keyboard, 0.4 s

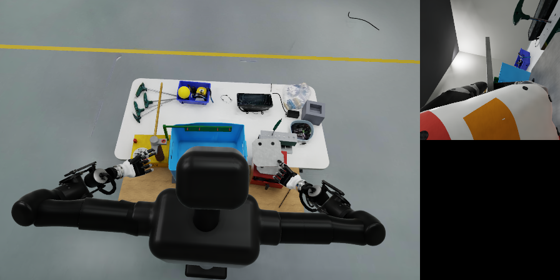R 334 1084 514, -37 -16 91, 9 97 21, 7, tips -40 134 182, -45 166 202, -47 126 145, -65 132 133, -87 137 128. L -228 977 500, 71 -19 68, -4 95 31, 77, tips 34 85 194, 36 191 205, 41 119 149, 61 124 139, 84 127 136. Camera 1284, 1 87 50, 100 -2 0

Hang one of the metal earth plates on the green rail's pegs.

R> a23 r28 w32 i8 q7 l6 x7 L> d44 r11 w21 i9 e7 j6 x12 thumb 0 3 1 index 1 -4 1
